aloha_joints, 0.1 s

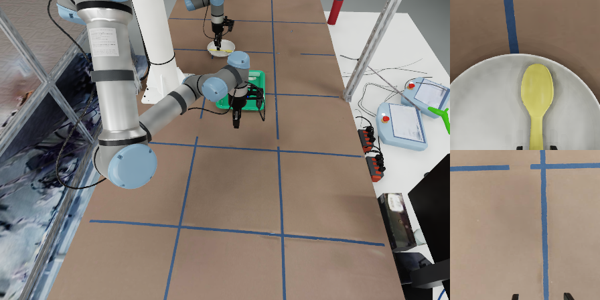R joints 44 -84 119 -91 119 57, 404 -371 160, 0 -1 -100, 0 -100 1, 47. L joints -18 -82 -116 -117 -102 -72, 239 389 35, 1 0 -100, -12 -99 0, 30. Camera 435 -1116 982, -7 58 -81, 100 9 -2
[-0.313, -1.435, -2.020, -2.034, -1.786, -1.249, 0.35, 0.772, -1.458, 2.080, -1.582, 2.068, 0.991, 0.53]

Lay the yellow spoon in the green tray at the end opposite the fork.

[-0.312, -1.442, -2.003, -2.043, -1.785, -1.242, 0.34, 0.772, -1.458, 2.080, -1.582, 2.068, 0.991, 0.53]
